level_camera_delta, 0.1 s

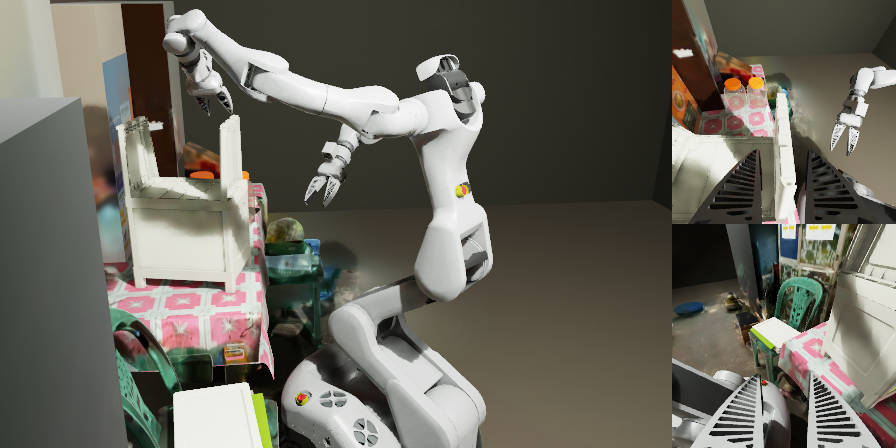R -68 685 2111, -38 56 -74, -89 1 46, 61. L -362 347 1985, 16 71 68, 99 -9 -14, 61. Base. Camera 945, 0 34 94, 100 0 0

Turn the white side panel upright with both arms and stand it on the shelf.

R500500500500500500502 L500498501500500500501 B500500500
